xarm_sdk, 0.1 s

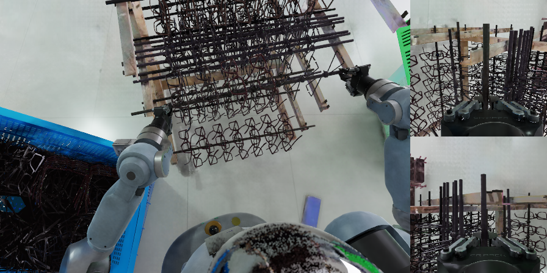R 441 -566 711, 78 -20 -59, -59 8 -81, 13. L 519 7 703, 73 -38 -57, 59 -9 80, 13. Camera 122 37 1389, 35 -13 -93, -35 -94 0
right.set_servo_cartesian([440.6, -565.8, 710.8, -126.1, -3.1, -102.0])
right.set_gripper_position(104)
left.set_servo_cartesian([519.0, 6.5, 702.9, 125.5, 9.0, 68.7])
left.set_gripper_position(105)

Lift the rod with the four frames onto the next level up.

right.set_servo_cartesian([448.3, -567.5, 708.7, -126.1, -3.2, -101.9])
right.set_gripper_position(0)
left.set_servo_cartesian([527.8, 3.8, 707.1, 124.9, 9.1, 68.4])
left.set_gripper_position(0)
